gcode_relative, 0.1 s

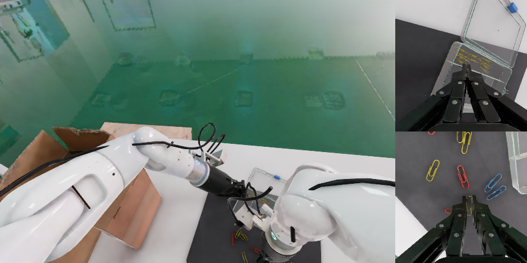R 354 -67 27, 0 0 -100, 83 -56 1, 7. L 510 12 36, 19 -54 -82, 18 -80 57, 0. Camera 225 20 713, 60 25 -76, 26 -96 -12

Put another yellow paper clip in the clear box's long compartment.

T1 G91 G1 X0.2 Y0.7 Z7.7 A0.0 B0.0 C0.0 S0.0
